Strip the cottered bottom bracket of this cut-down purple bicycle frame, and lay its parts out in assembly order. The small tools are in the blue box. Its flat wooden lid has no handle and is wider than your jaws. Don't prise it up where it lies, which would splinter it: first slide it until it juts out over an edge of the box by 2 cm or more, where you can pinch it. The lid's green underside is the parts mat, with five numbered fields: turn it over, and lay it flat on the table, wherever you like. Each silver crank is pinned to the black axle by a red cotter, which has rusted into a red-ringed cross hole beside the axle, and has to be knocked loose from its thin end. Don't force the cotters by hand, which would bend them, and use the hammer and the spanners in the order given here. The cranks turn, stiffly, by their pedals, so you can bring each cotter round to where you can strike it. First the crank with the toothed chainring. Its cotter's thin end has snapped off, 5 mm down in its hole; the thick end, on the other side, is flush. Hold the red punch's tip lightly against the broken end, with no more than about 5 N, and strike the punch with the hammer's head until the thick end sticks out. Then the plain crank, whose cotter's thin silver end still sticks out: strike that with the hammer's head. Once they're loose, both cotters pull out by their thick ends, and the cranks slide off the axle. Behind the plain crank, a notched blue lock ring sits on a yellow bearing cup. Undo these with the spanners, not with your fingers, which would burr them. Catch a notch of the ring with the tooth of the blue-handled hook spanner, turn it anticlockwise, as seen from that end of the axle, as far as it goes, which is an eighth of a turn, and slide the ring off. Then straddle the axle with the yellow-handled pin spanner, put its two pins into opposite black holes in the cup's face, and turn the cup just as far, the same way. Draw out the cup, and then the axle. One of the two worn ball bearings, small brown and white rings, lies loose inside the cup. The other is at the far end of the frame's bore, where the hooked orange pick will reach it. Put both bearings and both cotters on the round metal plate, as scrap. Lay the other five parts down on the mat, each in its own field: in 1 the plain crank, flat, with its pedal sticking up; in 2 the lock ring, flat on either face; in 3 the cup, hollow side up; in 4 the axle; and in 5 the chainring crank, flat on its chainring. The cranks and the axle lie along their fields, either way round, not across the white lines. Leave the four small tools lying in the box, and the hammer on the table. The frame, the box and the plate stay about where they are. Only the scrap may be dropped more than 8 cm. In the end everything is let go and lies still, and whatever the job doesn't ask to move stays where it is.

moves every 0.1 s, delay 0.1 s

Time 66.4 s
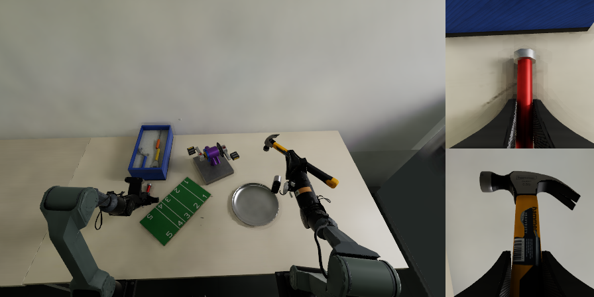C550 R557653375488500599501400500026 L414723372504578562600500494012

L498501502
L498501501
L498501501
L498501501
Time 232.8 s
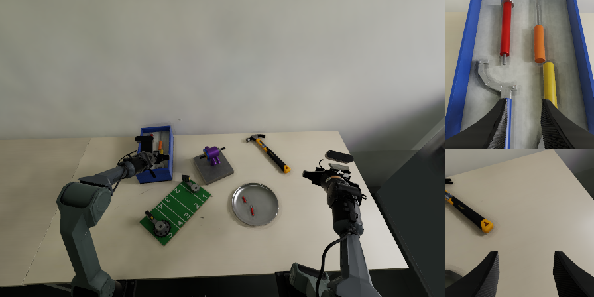C550 R587659358525565572594502466047 L421696407487573567599507510028

L533497500494499494500
L532500501494499494500
L531501501494499495500
L519506501496500497500
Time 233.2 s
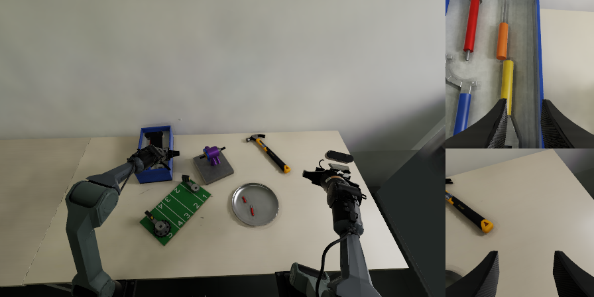C550 R587659358525565572594502466047 L434694407492578563599501511028

L507512501
L498517502
L497517503
L497515503
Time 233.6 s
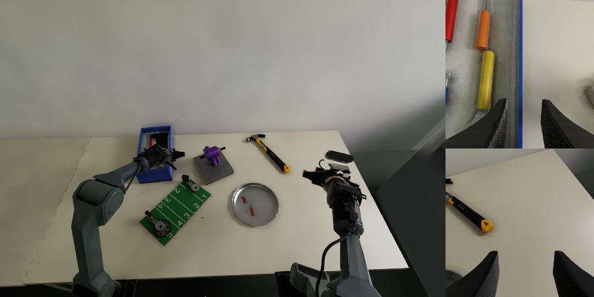C550 R587659358525565572594502466047 L438698407494580560599500510028

L497511503
L497510503
L497509503
L497510502
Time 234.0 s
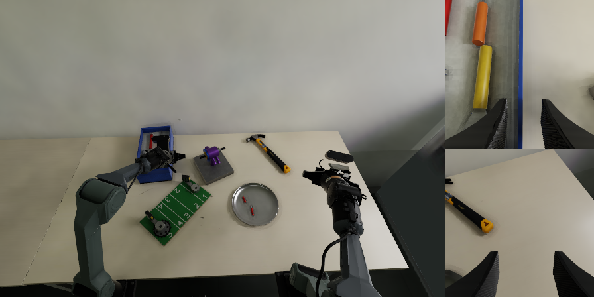C550 R587659358525565572594502466047 L438701407494580560599500510028

L497509502
L497508502
L497508502
L497506502
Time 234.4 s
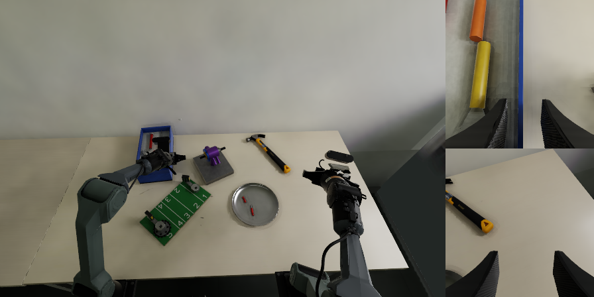C550 R587659358525565572594502466047 L438703407494580560599500511028

L497504502
L497503502
L497502502
L497502502
L497502502
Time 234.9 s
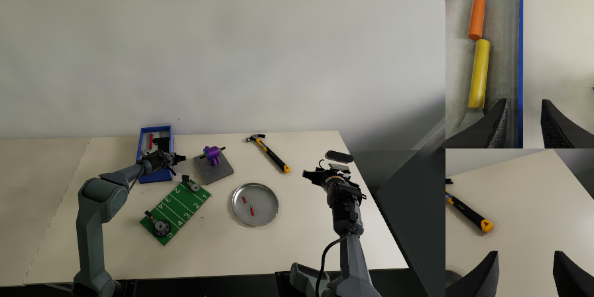C550 R587659358525565572594502466047 L438704407494579560599500511028

L497502501
L497502501
L498501500
hold
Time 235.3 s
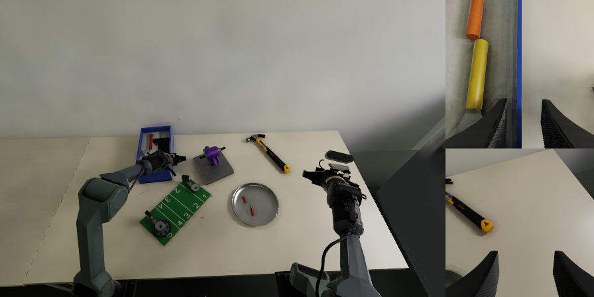C550 R587659358525565572594502466047 L438705407494579561599500510028

hold
hold
hold
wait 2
L500499500500500500472
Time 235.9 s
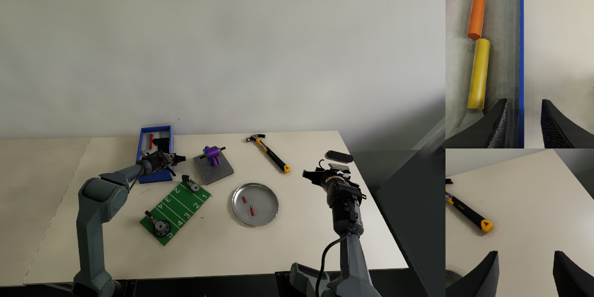C550 R587659358525565572594502466047 L437705407494579561599500510028

L500499500500500500472
L500499500500500500487
hold
hold
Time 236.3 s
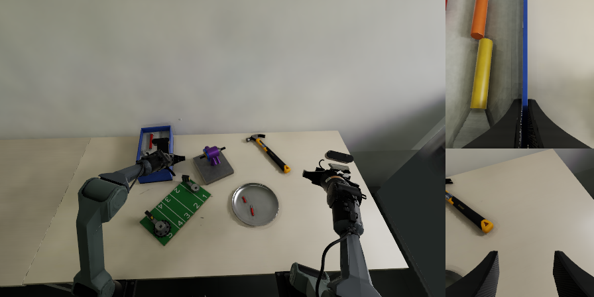C550 R587659358525565572594502466047 L437705407493579560599500511004

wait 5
L497499501501501500497
L494498501501503500497
L492498501501504500497
L490498502501505500497
L488498503501506500497
L487498503501506501497
